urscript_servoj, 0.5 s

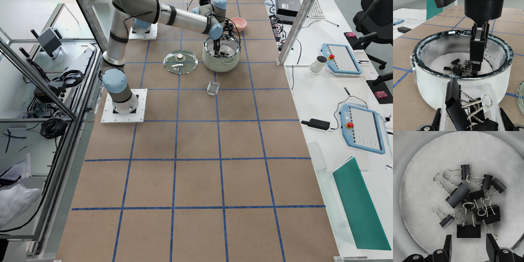R joints 113 -61 88 -118 -90 19, 556 3 95, 0 0 -100, 7 -100 0, 44. L joints -67 -102 -127 -51 28 102, 532 195 148, 27 -85 -46, -95 -30 0, 64. Camera 429 -1113 1015, 0 48 -88, 100 0 0
servoj([1.9674, -1.0713, 1.5405, -2.0642, -1.5761, 0.3331]) # right
rq_move(129) # right
servoj([-1.1691, -1.7791, -2.2243, -0.8882, 0.4903, 1.7770]) # left
rq_move(69) # left

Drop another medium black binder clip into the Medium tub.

servoj([1.9663, -1.0445, 1.5653, -2.1117, -1.5763, 0.3339]) # right
rq_move(127) # right
rq_move(185) # left
